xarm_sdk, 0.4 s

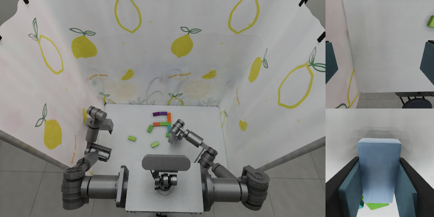R 411 -80 36, 3 7 -100, -86 51 1, 27. L 389 410 182, -1 0 -100, -2 -100 0, 82. Camera -99 20 1360, 50 0 -87, 2 -100 2
right.set_servo_cartesian([410.8, -79.9, 36.2, 179.5, 4.1, -120.6])
right.set_gripper_position(278)
left.set_servo_cartesian([388.8, 409.6, 181.7, -179.9, 0.8, -0.9])
left.set_gripper_position(850)

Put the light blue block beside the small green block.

right.set_servo_cartesian([417.0, -83.5, 29.0, 179.6, 3.9, -120.5])
right.set_gripper_position(212)
